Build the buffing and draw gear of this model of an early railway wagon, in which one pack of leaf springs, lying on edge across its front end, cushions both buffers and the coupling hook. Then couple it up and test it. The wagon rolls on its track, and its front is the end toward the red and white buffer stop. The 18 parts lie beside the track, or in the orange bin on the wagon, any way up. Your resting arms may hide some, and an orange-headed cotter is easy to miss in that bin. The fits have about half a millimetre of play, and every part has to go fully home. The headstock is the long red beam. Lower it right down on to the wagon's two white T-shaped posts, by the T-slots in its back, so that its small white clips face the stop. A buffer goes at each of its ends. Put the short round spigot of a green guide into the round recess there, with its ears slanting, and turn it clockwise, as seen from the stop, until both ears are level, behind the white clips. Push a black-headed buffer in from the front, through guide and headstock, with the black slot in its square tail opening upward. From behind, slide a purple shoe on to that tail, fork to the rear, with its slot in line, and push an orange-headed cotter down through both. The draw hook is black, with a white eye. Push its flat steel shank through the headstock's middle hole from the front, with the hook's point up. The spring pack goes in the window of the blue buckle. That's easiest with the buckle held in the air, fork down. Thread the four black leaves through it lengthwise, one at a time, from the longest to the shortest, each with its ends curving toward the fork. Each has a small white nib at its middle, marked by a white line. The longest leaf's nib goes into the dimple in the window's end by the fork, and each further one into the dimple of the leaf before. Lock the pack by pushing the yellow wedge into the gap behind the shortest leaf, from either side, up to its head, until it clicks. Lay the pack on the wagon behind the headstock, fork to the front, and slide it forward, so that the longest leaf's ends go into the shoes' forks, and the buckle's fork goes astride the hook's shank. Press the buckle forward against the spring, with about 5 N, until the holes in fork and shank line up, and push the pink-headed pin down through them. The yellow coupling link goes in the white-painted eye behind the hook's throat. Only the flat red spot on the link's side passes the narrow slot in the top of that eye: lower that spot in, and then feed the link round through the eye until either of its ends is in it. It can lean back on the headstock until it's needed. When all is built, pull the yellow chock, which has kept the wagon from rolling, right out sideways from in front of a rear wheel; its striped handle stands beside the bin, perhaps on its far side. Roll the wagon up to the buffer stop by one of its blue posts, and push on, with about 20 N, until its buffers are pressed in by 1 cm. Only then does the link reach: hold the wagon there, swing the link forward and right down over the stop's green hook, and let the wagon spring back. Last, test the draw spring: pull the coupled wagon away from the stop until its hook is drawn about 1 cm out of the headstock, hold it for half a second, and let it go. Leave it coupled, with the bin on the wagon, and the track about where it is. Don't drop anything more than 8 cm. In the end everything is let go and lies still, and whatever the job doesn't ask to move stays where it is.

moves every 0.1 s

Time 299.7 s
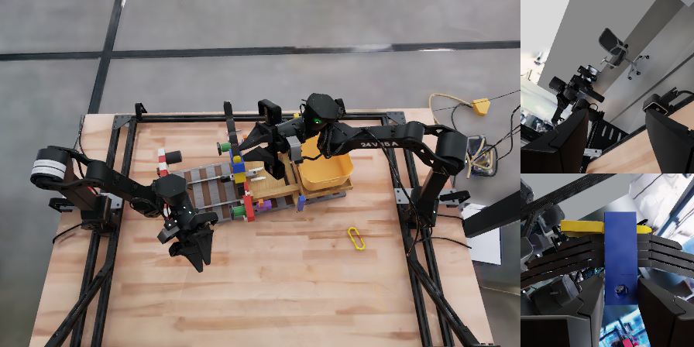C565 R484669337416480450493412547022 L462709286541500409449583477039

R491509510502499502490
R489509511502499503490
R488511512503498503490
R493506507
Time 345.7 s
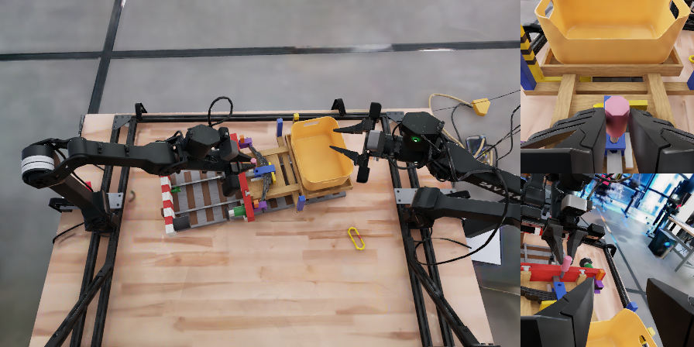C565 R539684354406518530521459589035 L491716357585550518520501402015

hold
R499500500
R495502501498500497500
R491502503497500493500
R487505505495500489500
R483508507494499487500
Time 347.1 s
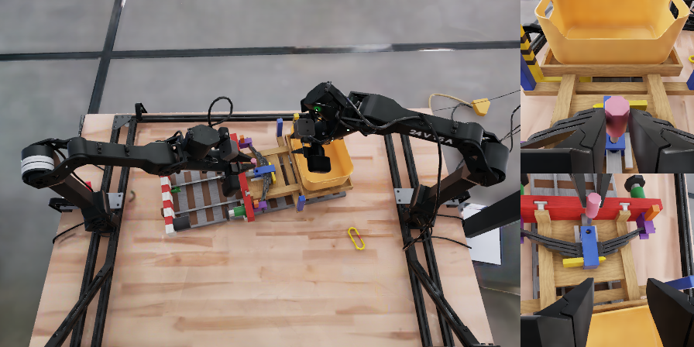C565 R516703360442581512493480598035 L491716357585550518520501402015

R482536500493497476500
R485535499494497478500
R488533498495497480500
R491531498495497481500
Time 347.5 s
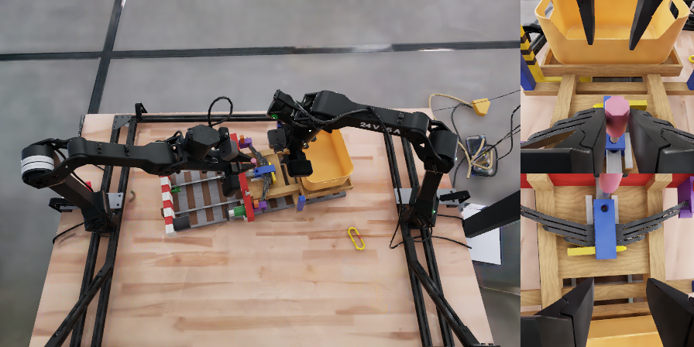C565 R510717360469595503485492599035 L491716357585550518520501402015

R494528498496498484500
R497523497497498487500
R498516498498498490500
R499509499498499494500
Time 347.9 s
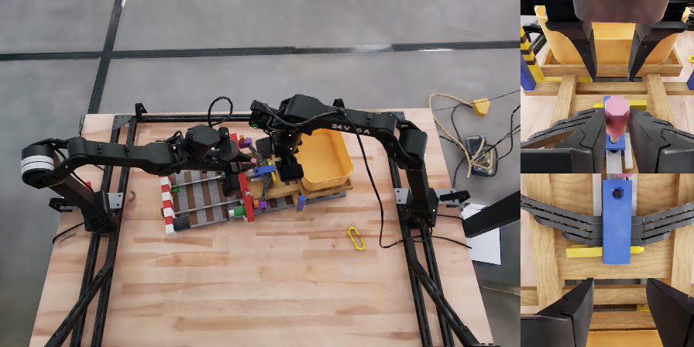C565 R509725359485599498482499598035 L491716357585550518520501402015

R500504500
hold
hold
hold
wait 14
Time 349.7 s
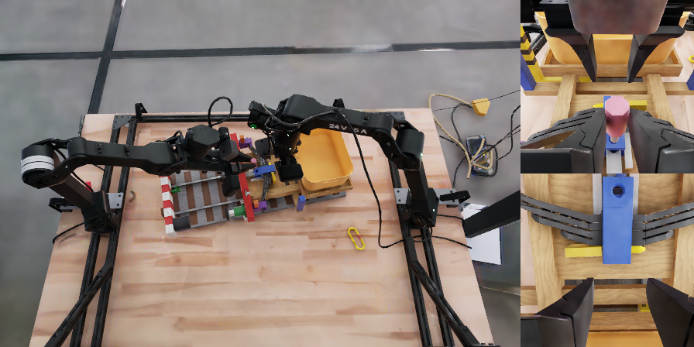C565 R509726359487599497482500598035 L491716357585550518520501402015

R500503499500500500482
R500505500500500500482
R500507500500500500471
R500507500500500500481
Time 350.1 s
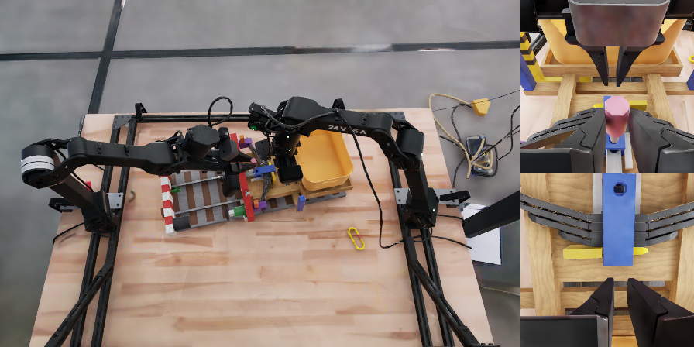C565 R509728359487599497481500598004 L491716357585550518520501402015

R499509499500500500492
R498509500
R497508500
R498507500
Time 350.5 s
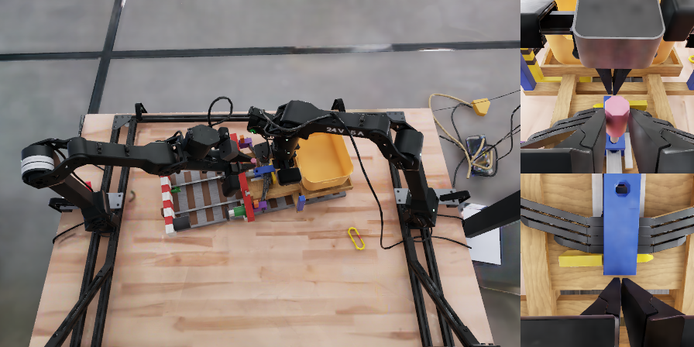C565 R509731359486599497481500598000 L491716357585550518520501402015

R497504499
R496502499
R496500499
R496499500
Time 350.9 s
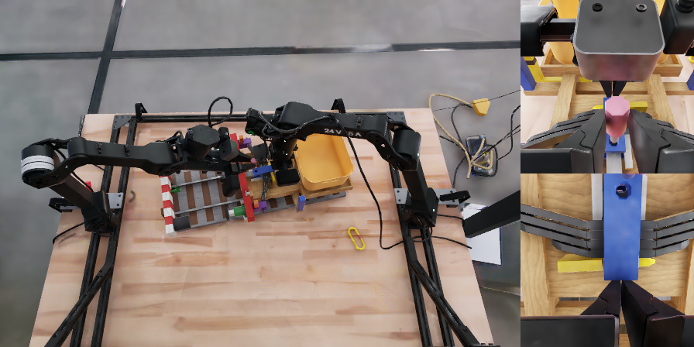C565 R508732359487599498481500598000 L491716357585550518520501402015

R495499499
R496500499
R497500500
hold
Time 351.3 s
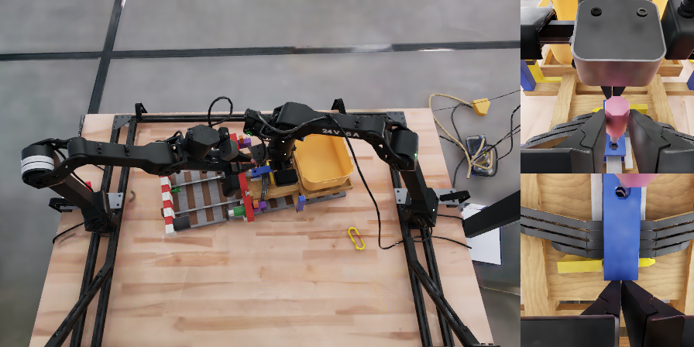C565 R507732359487599498481500598000 L491716357585550518520501402015

hold
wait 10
L501504500
L501507501
L501507501
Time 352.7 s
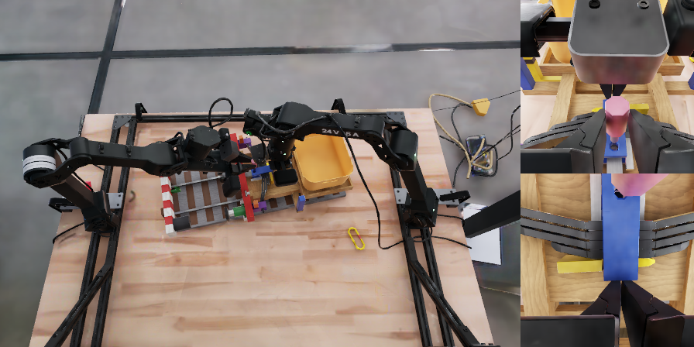C565 R507732359487599498481500598000 L492717357585550518520501402015

L500506500
L500506500
L500508499
L500507499
